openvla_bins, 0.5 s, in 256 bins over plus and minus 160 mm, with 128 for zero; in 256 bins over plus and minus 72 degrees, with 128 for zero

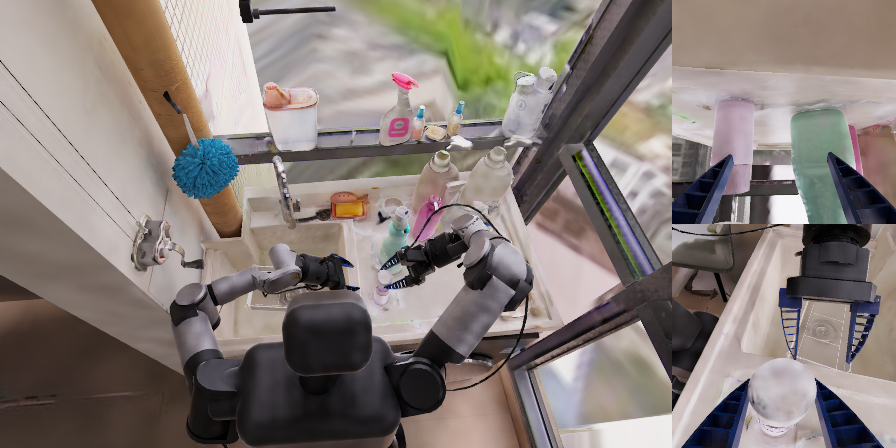R 155 169 1196, -79 47 40, -27 -85 46, 50. L 61 175 1284, 75 20 63, -22 -82 52, 77. Camera 1265, -1 -52 -85

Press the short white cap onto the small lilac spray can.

128 133 136 126 127 130 76 128 128 128 128 128 128 195
